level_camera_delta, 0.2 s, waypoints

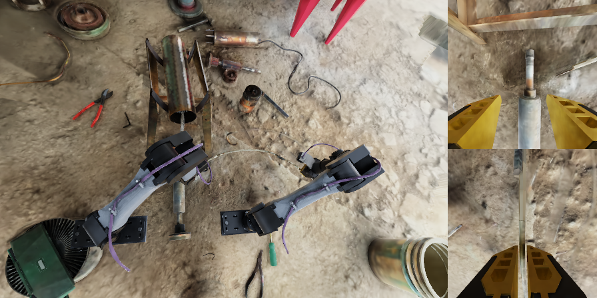R 577 863 241, -17 98 11, 59 1 81, 8. L -51 923 216, -23 92 31, 97 21 10, 64. Camera 1025, 17 92 35, 98 -18 0

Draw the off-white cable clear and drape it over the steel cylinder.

R470390490500501500492 L430390470505496486513
